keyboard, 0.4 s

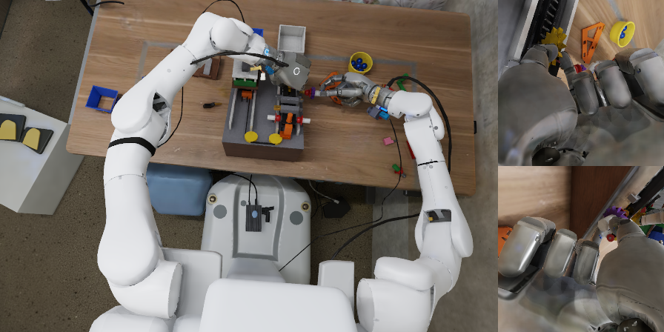R 233 910 427, -89 42 -20, -15 -66 -74, 12, tips -56 -150 233, -55 -170 234, -29 -143 139, -8 -144 134, 11 -149 126. L 131 896 447, 8 91 41, 100 -5 -8, 4, tips -57 160 216, -58 173 218, -33 153 124, -12 156 120, 8 161 112. Camera 1037, 0 98 20, 100 0 0

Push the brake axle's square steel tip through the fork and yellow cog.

R> x12 L> a1 r6 s9 k9 j1 x4
